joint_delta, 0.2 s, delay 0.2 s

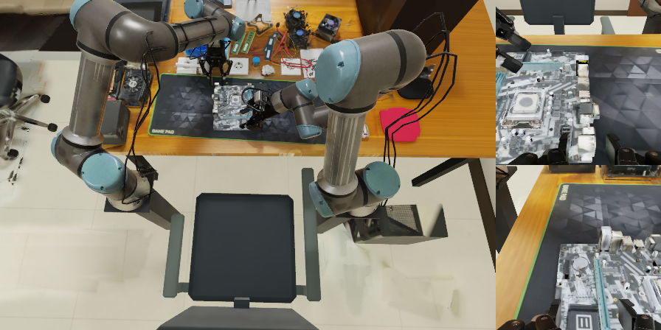R joints 107 -65 142 -184 -45 113, 304 12 27, -1 73 -68, 100 2 0, 60. L joints 56 -44 75 -79 -115 -25, 472 125 29, -73 -1 -68, -1 100 0, 42. Camera -273 -15 1066, 34 0 -94, 2 -100 1

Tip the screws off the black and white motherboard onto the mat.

R501505500494500501501 L499497504496499499499
